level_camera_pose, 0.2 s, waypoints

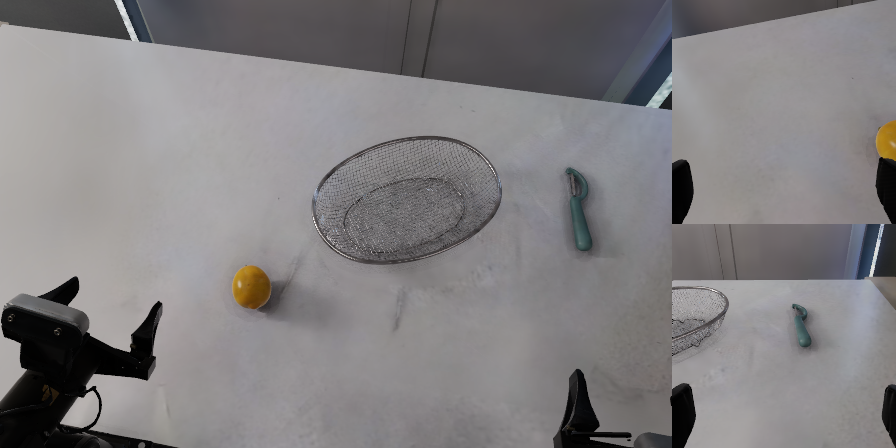R 310 554 115, 17 26 95, 98 1 -18, 100. L -269 577 227, 17 39 90, 95 16 -25, 100. Camera 732, 0 86 50, 100 0 0
R578638279517526595598501482100 L433644307517539590595516475100

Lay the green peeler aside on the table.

R580625291517547586598497482083
